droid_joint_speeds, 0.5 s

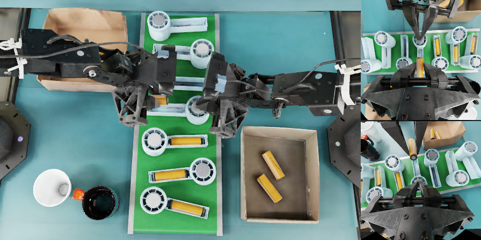R joints -11 -2 41 7 9 -7, 74 -56 97, 12 66 -74, 98 -18 -1, 0. L joints 13 2 24 -10 40 21, 77 46 127, -1 -44 -90, -100 2 0, 20. Camera -156 -17 781, 27 1 -96, 2 -100 -1

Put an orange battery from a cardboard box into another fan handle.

[0.01, 0.00, 0.00, -0.04, -0.01, 0.05, 1.00, 0.00, 0.00, 0.00, 0.00, 0.00, 0.00, 1.00]
